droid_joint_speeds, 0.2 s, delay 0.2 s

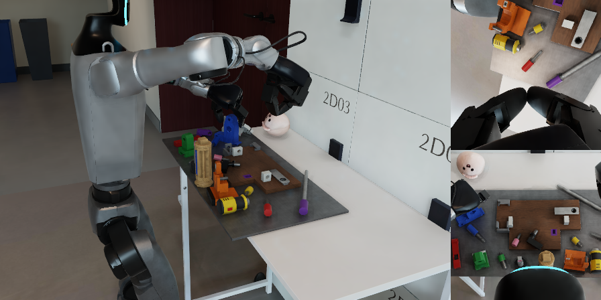R joints -99 -69 92 -14 8 49 35, 331 -163 221, -23 -7 -97, 93 26 -24, 0, tips -13 84 122, -12 91 121, -50 44 58. L joints -43 51 -41 39 62 -32 18, 376 210 72, 23 13 -96, 53 -85 2, 63, tips 14 46 125, 16 119 132, 46 41 54. Camera -90 -920 514, 34 85 -40, 93 -37 1

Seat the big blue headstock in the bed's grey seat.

[0.00, 0.00, 0.00, 0.00, 0.00, 0.00, 0.00, 1.00, 0.000, 0.000, 0.000, 0.000, 0.000, 0.000, 0.000, 0.000, 0.000, -0.03, -0.07, -0.05, 0.17, 0.07, -0.01, 0.13, 0.29, 0.000, 0.000, 0.000, 0.000, 0.000, 0.000, 0.000, 0.000, 0.000]
